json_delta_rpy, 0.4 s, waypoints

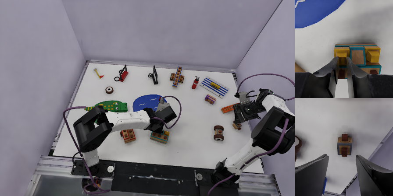R 311 -474 72, 24 10 -97, 36 -93 -1, 51. L 226 5 62, 47 -13 -87, -26 -97 0, 17. Camera -135 50 882, 56 2 -83, 7 -100 3

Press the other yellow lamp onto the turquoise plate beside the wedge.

{"right": {"position": {"x": 0.5, "y": 0.0, "z": 0.0}, "rotation": {"roll": -0.1, "pitch": 0.3, "yaw": -0.4}, "grip": 0.57}, "left": {"position": {"x": -15.3, "y": 16.9, "z": -26.0}, "rotation": {"roll": 5.0, "pitch": 4.5, "yaw": -0.1}, "grip": 0.00}}
